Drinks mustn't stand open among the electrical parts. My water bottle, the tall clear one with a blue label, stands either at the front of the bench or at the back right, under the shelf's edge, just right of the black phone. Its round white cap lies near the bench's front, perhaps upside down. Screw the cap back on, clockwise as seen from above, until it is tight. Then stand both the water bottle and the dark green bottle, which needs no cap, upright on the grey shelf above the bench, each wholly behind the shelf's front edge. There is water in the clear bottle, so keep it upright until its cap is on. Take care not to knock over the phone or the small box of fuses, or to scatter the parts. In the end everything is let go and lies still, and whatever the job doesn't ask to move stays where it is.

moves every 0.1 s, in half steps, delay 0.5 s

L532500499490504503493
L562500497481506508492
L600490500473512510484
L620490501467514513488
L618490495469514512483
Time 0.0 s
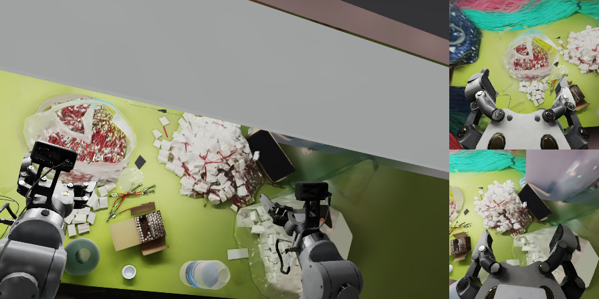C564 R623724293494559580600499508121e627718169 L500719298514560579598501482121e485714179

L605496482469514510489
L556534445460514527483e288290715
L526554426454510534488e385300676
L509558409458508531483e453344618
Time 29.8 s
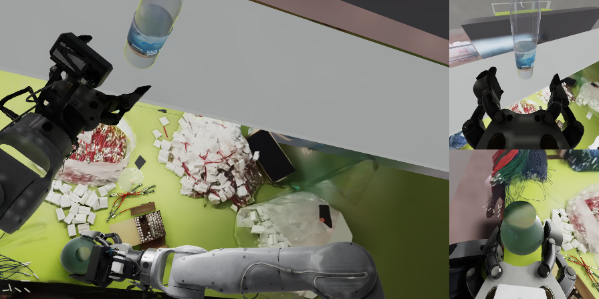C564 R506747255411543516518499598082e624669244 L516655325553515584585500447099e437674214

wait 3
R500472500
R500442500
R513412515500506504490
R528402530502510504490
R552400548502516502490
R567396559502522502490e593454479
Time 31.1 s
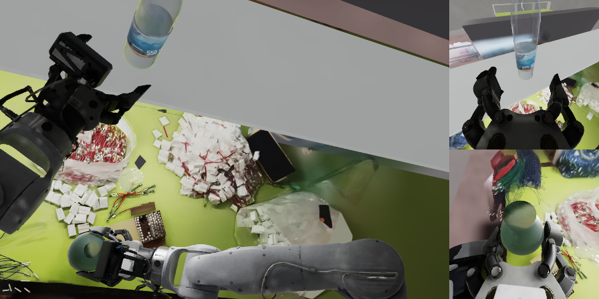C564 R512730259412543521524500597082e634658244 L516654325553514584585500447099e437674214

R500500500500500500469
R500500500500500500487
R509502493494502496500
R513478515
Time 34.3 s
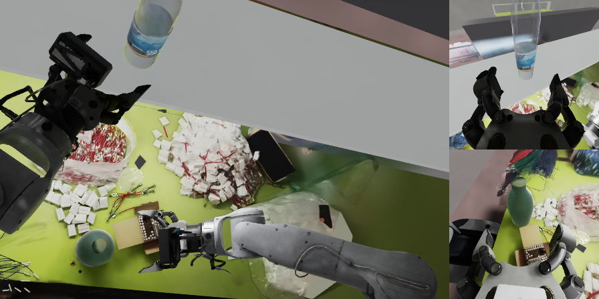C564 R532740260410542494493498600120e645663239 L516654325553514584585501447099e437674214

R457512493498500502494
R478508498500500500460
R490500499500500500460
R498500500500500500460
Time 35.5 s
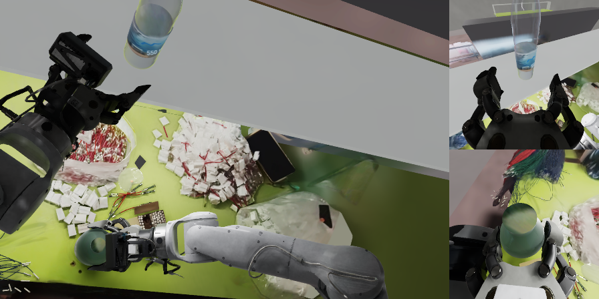C564 R512747258410542493492499600084e630673241 L516654325553514584585501447099e437674214

R500442500
R501410508500502504490
R503398512502504504490
R520398523502510502490
R535402531502516502490e569466483
R556402548502524502490e584472469
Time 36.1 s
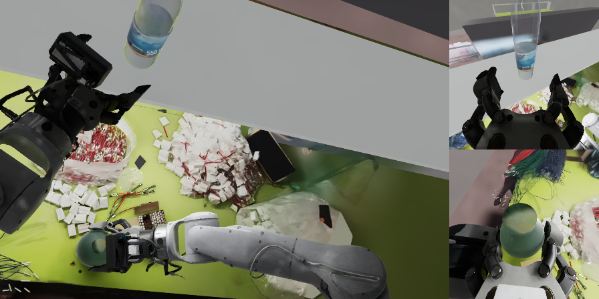C564 R512743257410543492491500600084e632670242 L516654325553514584585501447099e437674214

R567398557500532504490
R575394562502534504490
R577392562502534502490
R577390564502534502490
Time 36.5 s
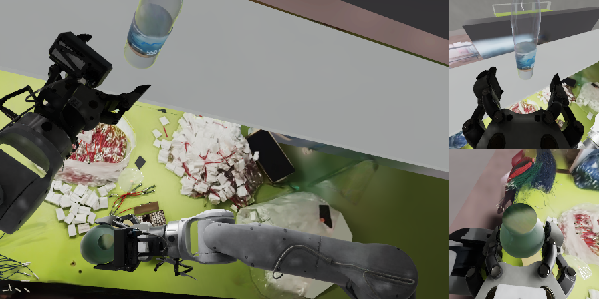C564 R516726261410544499498499600084e641661241 L516654325553514584585501447099e437674214

R577388562504534504490e564474447
R577388562504534502490e558480447
R577390562502534504490
R577388562504534504490
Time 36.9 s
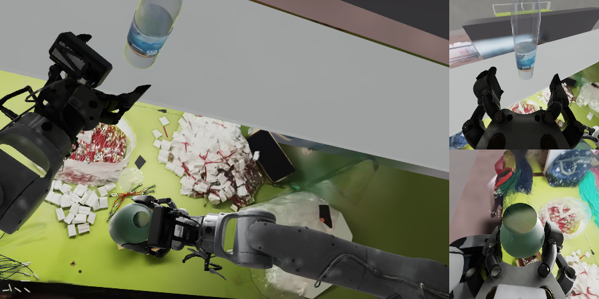C564 R531707273412544520522500598084e657654233 L516654325553514584585501447099e437674214

R579390560504534502490
R577386560504534502490
R577386560504534502490
R573392564506532502490e511486485
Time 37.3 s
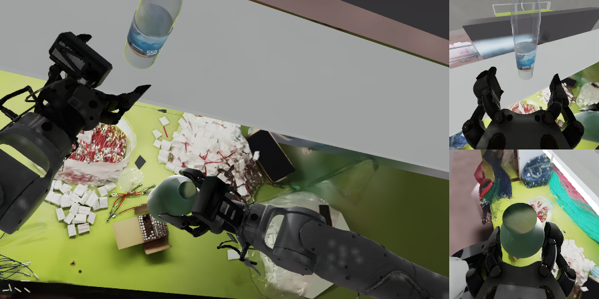C564 R547687285419543540545500589084e668648224 L516654325553514584585501447099e437674214

R572400573506530502490e502490496
R559424586504524502490
R548444597502518502490
R529470610502510502490
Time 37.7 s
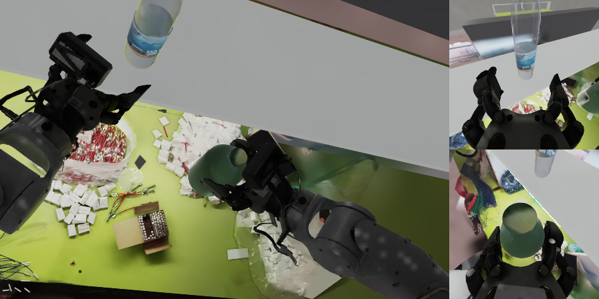C564 R563668297432544559566501575084e673643218 L516654325553514584585501447099e437674214

R520488621
R511506610e450516554
R510512596e452520550
R501518558
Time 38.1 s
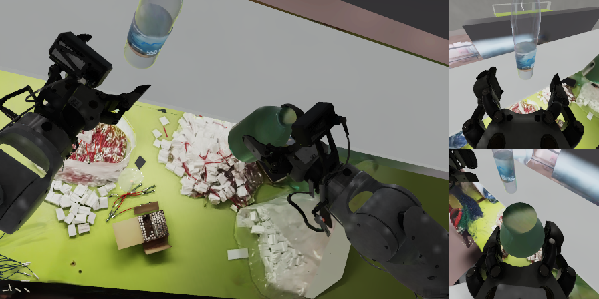C564 R576654314444543570578500563084e672640219 L516654325553514584585501447099e437674214

R499524532
R495524510
R498522504
R498508500
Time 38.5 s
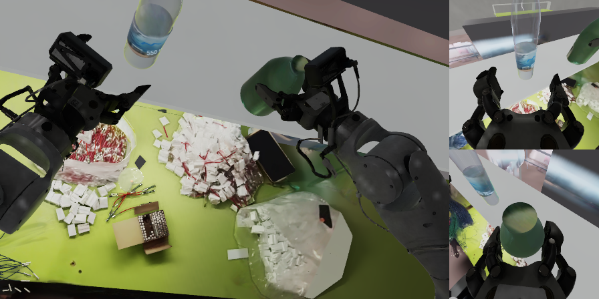C564 R579654336445542572579499562084e665641227 L516654325553514584585501447099e437674214

hold
hold
hold
R498498500500500500533
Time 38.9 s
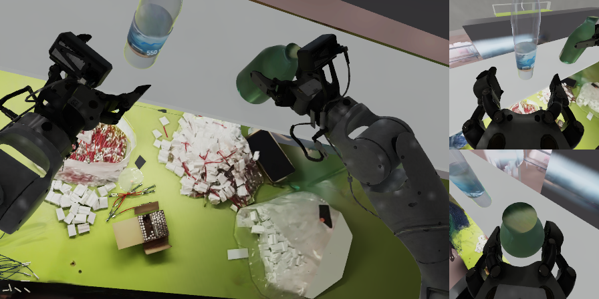C564 R580659340445542572579500561084e662643230 L516654325553514584585501447099e437674214

R500496500500500500533
R515492481500500500527
R529488464500500500509
R544484450
